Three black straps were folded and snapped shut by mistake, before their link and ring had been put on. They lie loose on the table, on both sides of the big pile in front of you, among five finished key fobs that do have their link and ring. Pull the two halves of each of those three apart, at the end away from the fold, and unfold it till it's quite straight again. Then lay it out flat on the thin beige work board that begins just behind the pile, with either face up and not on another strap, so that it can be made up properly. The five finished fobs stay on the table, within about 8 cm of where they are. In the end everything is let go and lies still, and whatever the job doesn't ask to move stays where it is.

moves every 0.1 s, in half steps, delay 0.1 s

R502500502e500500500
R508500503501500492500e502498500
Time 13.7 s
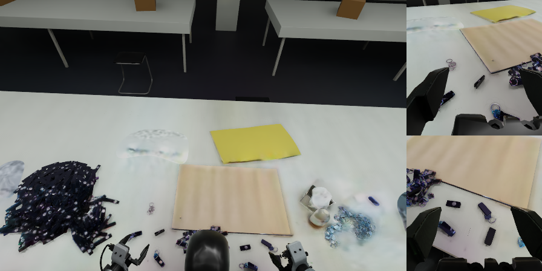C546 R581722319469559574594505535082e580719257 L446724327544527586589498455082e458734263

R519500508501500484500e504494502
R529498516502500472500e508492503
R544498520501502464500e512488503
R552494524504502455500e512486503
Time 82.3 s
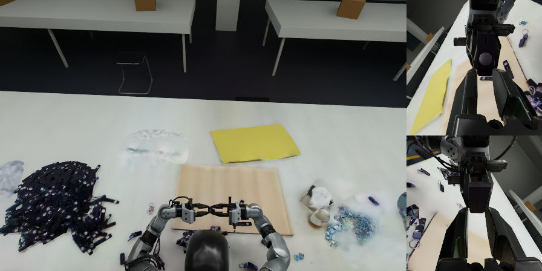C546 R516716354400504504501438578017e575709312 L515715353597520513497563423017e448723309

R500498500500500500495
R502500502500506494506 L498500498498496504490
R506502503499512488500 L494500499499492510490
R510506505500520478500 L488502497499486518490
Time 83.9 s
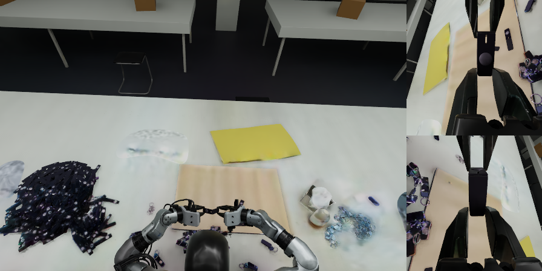C546 R523717354419545537502438579017e588689300 L510716353581547535497563423017e440712307

R501482492 L485520515498494504490
R497482490 L487520515498494504490
R495482490504496504500 L491520515498496504490
R493482489504496504500 L493520515
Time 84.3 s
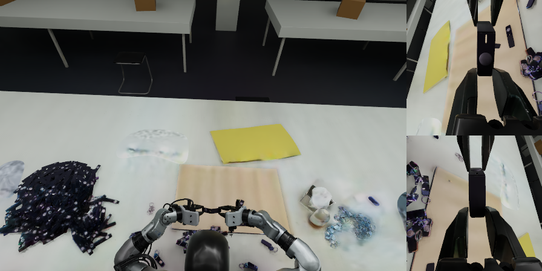C546 R524716353420546539503439579017e589688299 L509717355580548536497563423017e440712307

R489482489504494504500 L493518511
R487482489504494504500 L493514511
R487484491504494504500 L495512510
R489486491504494504514 L497510508
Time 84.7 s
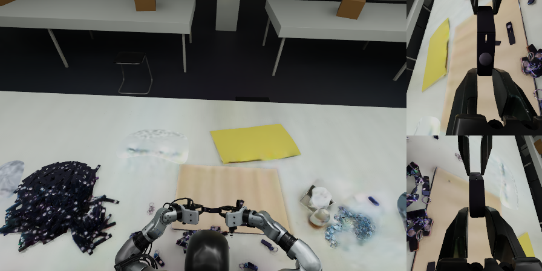C546 R525715353420546539503438579017e589687298 L508719356580549536497563422017e440713307

R489486493504494504511 L497508506
R496494498502498502505 L498502504
L497500506
L497500506
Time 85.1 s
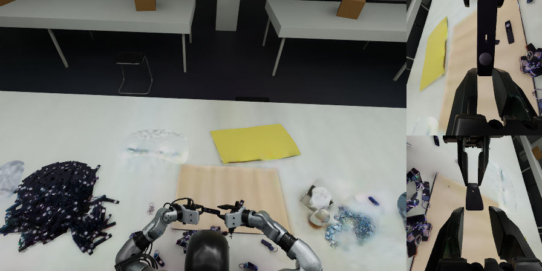C546 R523712351418544537502437578028e589687298 L509720356579549536497562421017e440713307

L495500506
R504502502500500498510 L492500505
R508502499500500498510 L490500503
R510502499500500498506 L490498503
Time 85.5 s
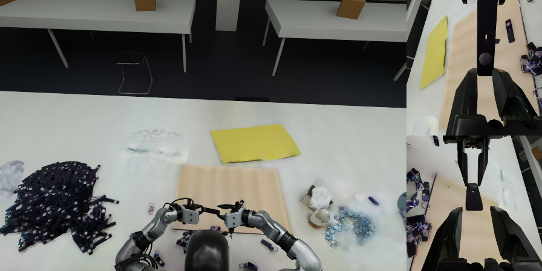C546 R523713351418544537502437578034e589687298 L508721357579550536497562421017e440713307

R510500501 L488496503
R510500501 L488496503
R512500501 L488498503
R512500501 L488498503
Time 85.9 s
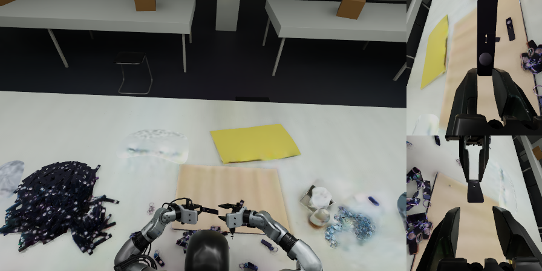C546 R524713351418544537501437578037e589687297 L506721357579549537497562422017e440713306

R512498501 L488498501
R512498501 L488498501
R510500501 L490496501
R506500501 L494496500
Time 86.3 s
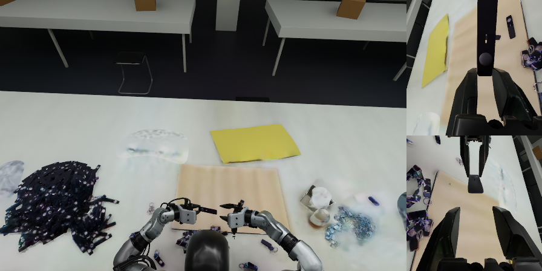C546 R526713351418544537501437578037e590687297 L505721357578550537497563422017e439713305

L496496500
hold
hold
hold
hold
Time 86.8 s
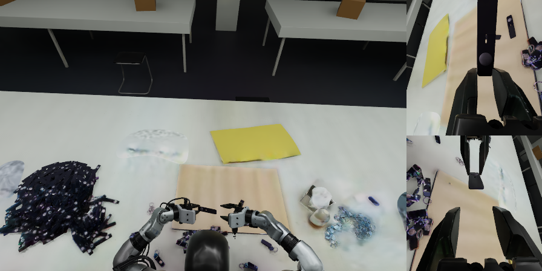C546 R526713351418544537501437578037e590686296 L505720357579549537497563422017e439713305

hold
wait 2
L497512506494496502490e502500504
L488542521479490510490e511502515
L477586538458480522490e523504532
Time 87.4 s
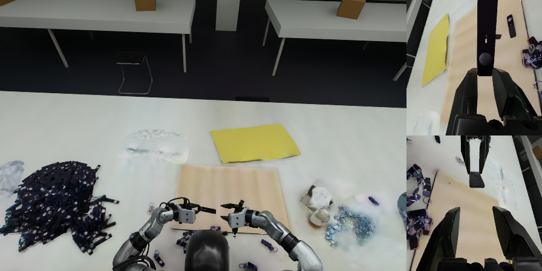C546 R526713351418544537501437578037e590686296 L504721358578551537498561421017e440713306

L467624543439472533490e536504549
L453648534426464546490e545498557
L439650519420460555490e549490560
L430632504425458560490e551482558
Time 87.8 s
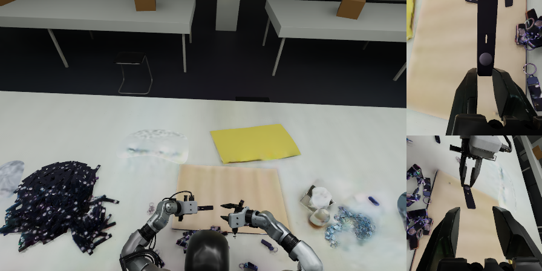C546 R526713351418544537501437578037e590686296 L499740365561575526503530405017e445712314

L421604494437458559490e548478550
L427570492452462554490e541480537
L445540492471472539490e528486524
L472518496488486521490e515492513
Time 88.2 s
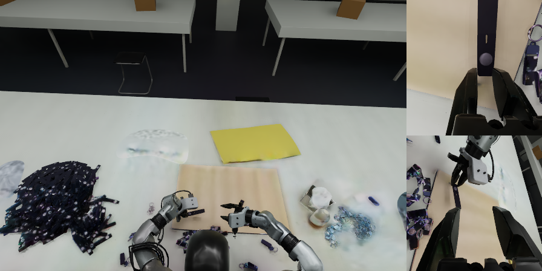C546 R526713351418544537501437578037e590686296 L488756365528596504523497403017e453709322

L486506499497496510490
L498498504
L500496506
L500496504
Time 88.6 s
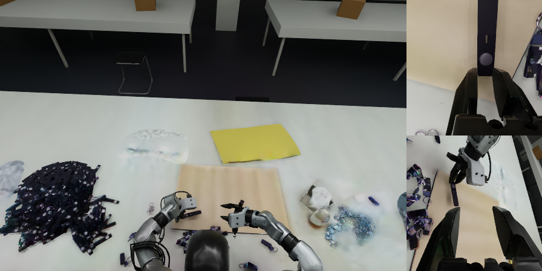C546 R526713351418544537501437578037e590686296 L486758364524597502526496403017e454709323

L502496504
L502498504
L500498504
hold
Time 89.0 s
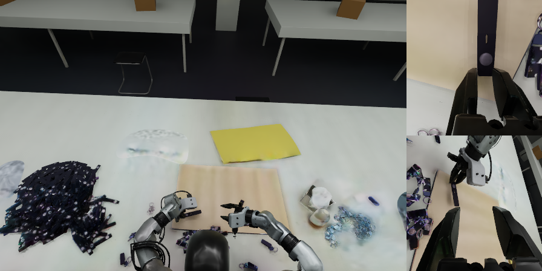C546 R526713351418544537501437578037e590686296 L486757365524597503525497403017e454708323

hold
hold
L500512500e502506500
L500536500e506518498
L500548500e508524495
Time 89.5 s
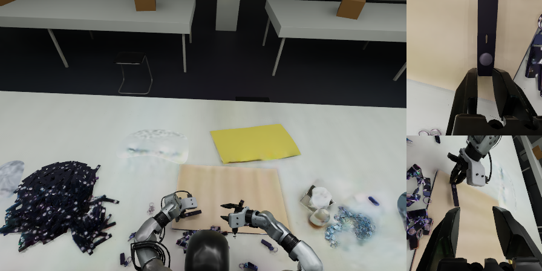C546 R526713351418544537501437578037e590686296 L486758365524597503524497403017e455709323

L498534500e506518496
L498512502
hold
hold
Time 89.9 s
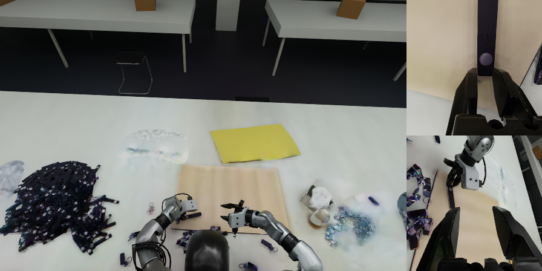C546 R526713351418544537501437578037e590686296 L486763364523597502524497403017e456711323

hold
L498502500500498498514
L500502500500498498511
L500500500500500500508
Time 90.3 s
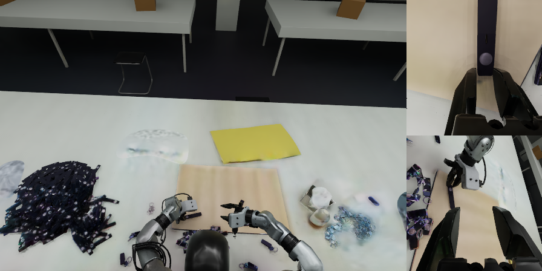C546 R526713351418544537501437578037e590686296 L486763365524597503524497403022e456711323

hold
hold
hold
L500488500500500500511
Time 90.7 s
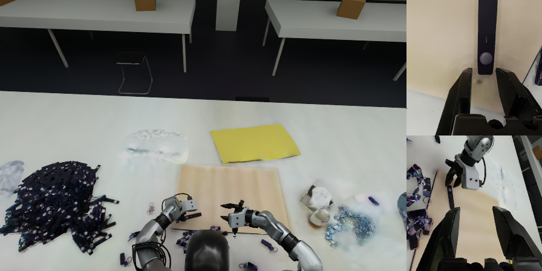C546 R526713351418544537501437578037e590686296 L486763365524597503525497403027e456711323

L500476500500500500511
L500466498500500500506
L500466498
L500466496
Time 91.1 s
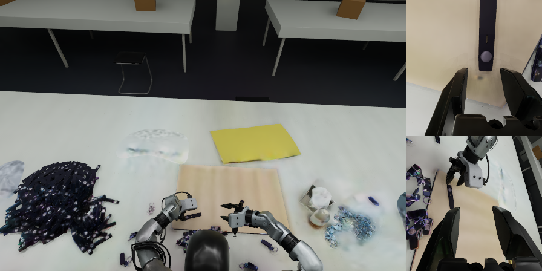C546 R526713351418544537501437578037e590686296 L486759365523597504525498403037e455710323

L500466498
L498466496
L500468496
L500480496
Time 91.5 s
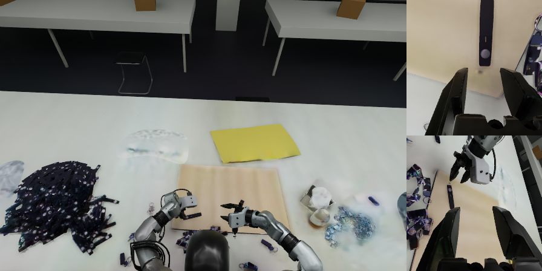C546 R526713351418544537501437578037e590686296 L486753365523597504525498403037e454707324

L500492498
L500498498
hold
hold
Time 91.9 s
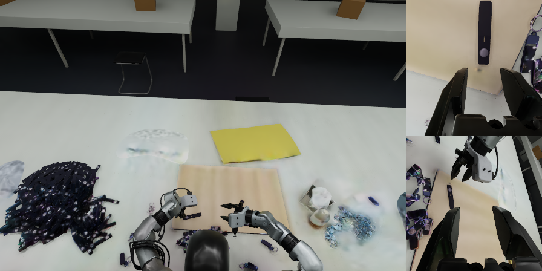C546 R526713351418544537501437578037e590686296 L486752365523597504525498403037e454705324

hold
hold
hold
hold
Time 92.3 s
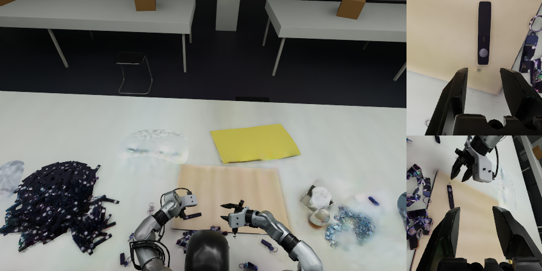C546 R526713351418544537501437578037e590686296 L486751365523597503525497403037e454705324

hold
hold
hold
hold
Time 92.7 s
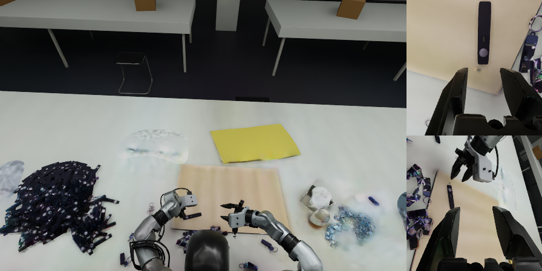C546 R526713351418544537501437578037e590686296 L486751365523597503525497403037e454705324

hold
hold
